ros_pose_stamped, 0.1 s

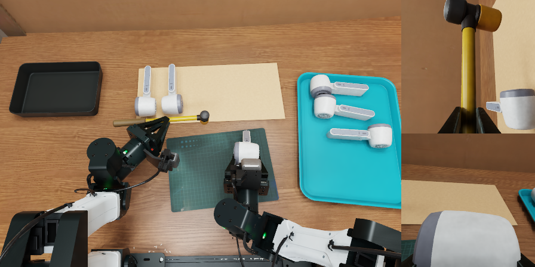R 258 -63 122, 98 -11 -18, -9 -99 11, 51. L 343 141 145, 76 -63 -16, -21 0 -98, 13. Camera 65 39 801, 35 2 -94, -1 -100 -2
right_pose: {position: {x: 0.2580, y: -0.0625, z: 0.1217}, orientation: {x: 0.768, y: 0.000, z: 0.637, w: 0.071}}
right_gripper: {position: 0.0511}
left_pose: {position: {x: 0.3431, y: 0.1406, z: 0.1454}, orientation: {x: -0.371, y: 0.666, z: -0.603, w: 0.235}}
left_gripper: {position: 0.0127}

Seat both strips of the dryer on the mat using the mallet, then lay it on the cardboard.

right_pose: {position: {x: 0.2278, y: -0.0653, z: 0.0969}, orientation: {x: 0.814, y: -0.045, z: 0.578, w: 0.036}}
right_gripper: {position: 0.0478}
left_pose: {position: {x: 0.3200, y: 0.1048, z: 0.1347}, orientation: {x: -0.340, y: 0.689, z: -0.610, w: 0.192}}
left_gripper: {position: 0.0000}
